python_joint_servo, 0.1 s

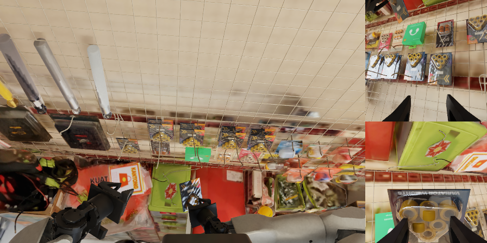R joints -54 -49 92 143 85 6 73, 358 2 301, 65 36 -67, -35 92 15, 42. L joints -31 81 69 -152 -17 -52 58, 317 209 617, 61 -40 -68, 48 87 -8, 40. Camera 79 53 1434, 49 -1 -87, 0 -100 1
right.servo_j([-0.948, -0.858, 1.606, 2.490, 1.477, 0.102, 1.266])
right.gripper.move(0.042)
left.servo_j([-0.543, 1.420, 1.205, -2.660, -0.298, -0.905, 1.005])
left.gripper.move(0.040)

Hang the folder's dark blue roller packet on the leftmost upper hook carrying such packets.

right.servo_j([-0.954, -0.863, 1.580, 2.520, 1.590, 0.169, 1.180])
right.gripper.move(0.015)
left.servo_j([-0.600, 1.411, 1.230, -2.646, -0.470, -0.952, 0.813])
